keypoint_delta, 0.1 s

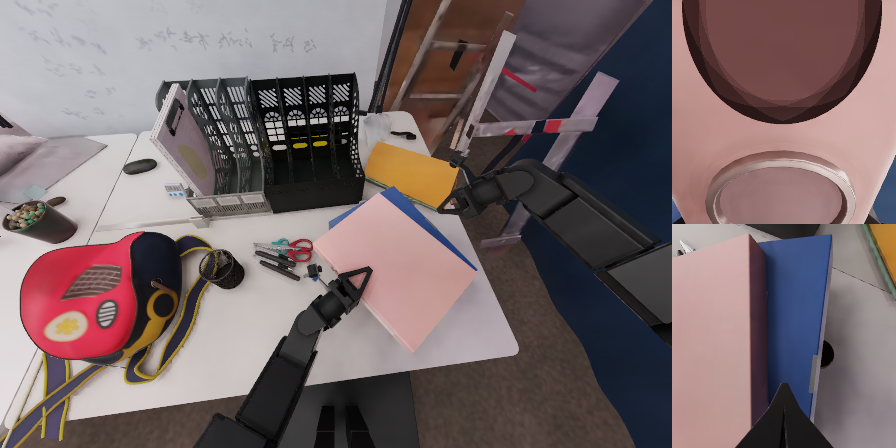R 266 465 313, -52 85 13, 71 34 62, 0. L 76 524 166, 75 0 66, -1 -100 1, 41. Base. Camera 673, 1 87 50, 100 -1 0

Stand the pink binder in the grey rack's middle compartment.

R500500500500501500500500500 L498499502501541500500459501
